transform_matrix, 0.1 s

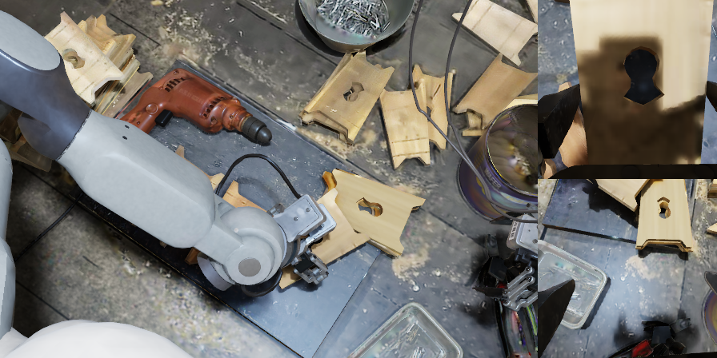R 441 -141 242, -14 52 -84, 97 26 0, 100. L 346 86 98, 35 -13 -93, -37 -93 -1, 92. Camera 114 5 1186, 25 17 -95, 57 -82 0
right matrix: -0.222 0.965 -0.139 0.441 0.812 0.262 0.521 -0.141 0.539 0.002 -0.842 0.242; gripper: 0.100
left matrix: 0.859 -0.371 0.352 0.346 -0.346 -0.929 -0.133 0.086 0.376 -0.008 -0.926 0.098; gripper: 0.092

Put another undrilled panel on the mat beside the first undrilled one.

right matrix: -0.222 0.965 -0.139 0.441 0.812 0.261 0.521 -0.140 0.539 0.003 -0.842 0.242; gripper: 0.101
left matrix: 0.906 -0.220 0.362 0.322 -0.203 -0.975 -0.085 0.087 0.371 0.004 -0.928 0.096; gripper: 0.071
